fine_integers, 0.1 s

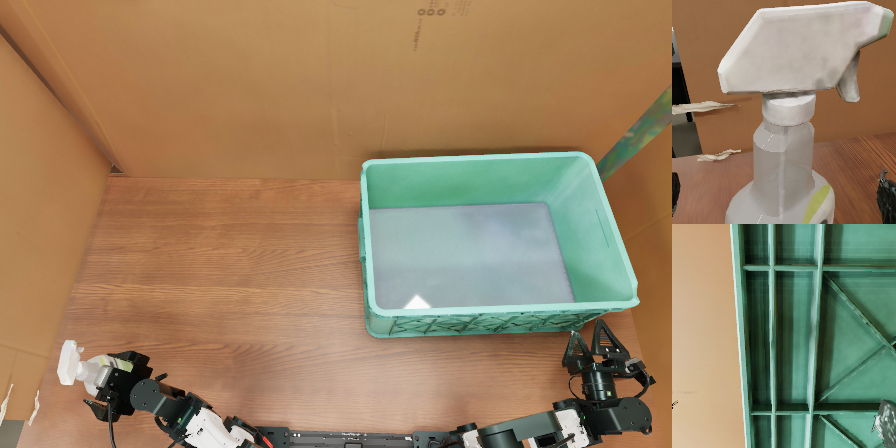R 237 -509 231, 100 -3 0, 0 1 -100, 95. L 118 549 200, 25 96 -10, 97 -25 0, 95. Camera 19 12 1178, 44 3 -90, 3 -100 -2
23676,-50946,23060,-11880,12408,-12189,9520,11788,54901,19954,-14779,-11401,-13364,9520

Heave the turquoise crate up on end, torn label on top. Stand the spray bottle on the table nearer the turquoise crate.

25793,-52462,23301,-11811,12498,-12148,9486,12594,57652,19089,-14904,-11285,-13488,9520
